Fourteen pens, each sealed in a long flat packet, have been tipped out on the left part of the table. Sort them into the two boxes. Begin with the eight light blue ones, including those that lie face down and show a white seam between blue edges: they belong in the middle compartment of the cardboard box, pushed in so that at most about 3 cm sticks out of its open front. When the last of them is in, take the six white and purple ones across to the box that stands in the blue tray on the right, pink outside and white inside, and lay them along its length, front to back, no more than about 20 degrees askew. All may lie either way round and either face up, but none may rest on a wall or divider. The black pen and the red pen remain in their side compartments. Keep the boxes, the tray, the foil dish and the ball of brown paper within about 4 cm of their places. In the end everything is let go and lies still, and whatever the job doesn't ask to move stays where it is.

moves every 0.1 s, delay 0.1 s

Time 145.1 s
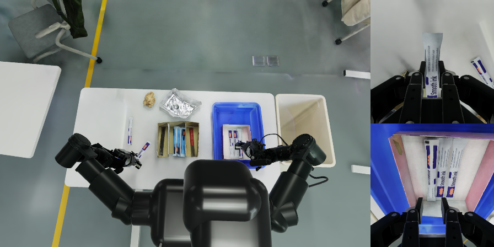C572 R575808326497590544400499496032e606700294 L433809298509599514584500445020e406690286

R501498501 L497499501
R501499501
R501499501
R501499501
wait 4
R486494495500494499512 L512496502501504500490
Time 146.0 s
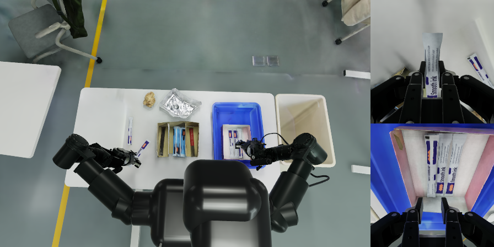C572 R575807326497589545400499496032e605698295 L432809298509599514584500445020e406688286

R472488490499488498512 L524493505501508501490
R453482484498477499508 L546488510502519501490
R445479481497468498500e466474518 L559485514503528501490
R445478481499465498500e461471517 L564486514504533501490
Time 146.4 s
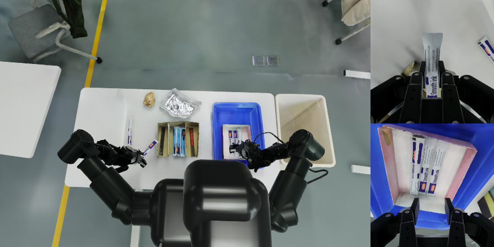C572 R560801319487591540406501467044e598693298 L447805301510599514569504427020e413687292

R448478485501464499500 L561488513505534502490
R452481484502465499500 L560490512505535503490
R455481484503465500500 L560491512505536503490
R454481483505465501500 L563492512505534503490
